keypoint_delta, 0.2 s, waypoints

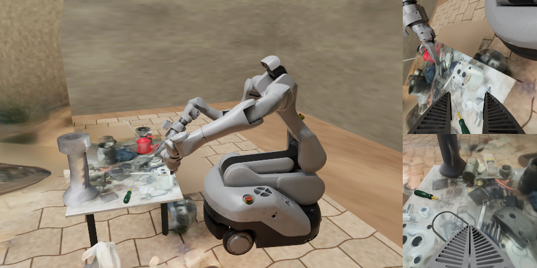R -270 732 1652, -63 72 -29, -38 3 93, 0. L -167 670 1352, -21 67 71, 58 67 -46, 65. Base. Camera 863, 0 34 94, 100 0 0

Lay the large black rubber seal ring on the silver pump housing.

R511499480511503490508503488 L500500500502503498497497502 B500500500
